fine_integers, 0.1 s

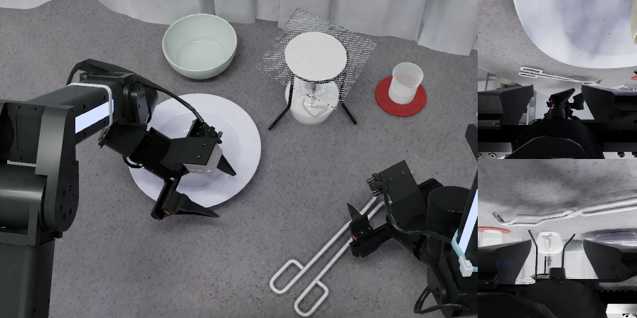R 391 -173 54, 75 40 -53, -47 88 0, 74. L 395 61 81, -27 -76 -59, 94 -34 1, 73. Camera 3 -3 877, 49 4 -87, 0 -100 -4
39080,-17317,5429,-5211,20839,2862,7437,39519,6128,8122,19808,13837,-9918,7290

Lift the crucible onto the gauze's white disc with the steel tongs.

35835,-15433,5901,-5956,20884,3217,7554,37961,4807,7811,20888,13114,-10200,7370
